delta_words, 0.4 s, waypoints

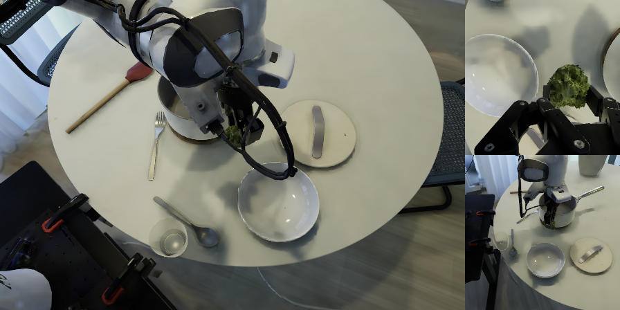R 15 524 319, 5 99 -10, -46 11 88, 45. Camera 671, 0 89 46, 100 0 0

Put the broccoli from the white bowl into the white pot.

R left 85 up 32 away 126 tipaway 5 ccw 12 tipleft 3 close 1
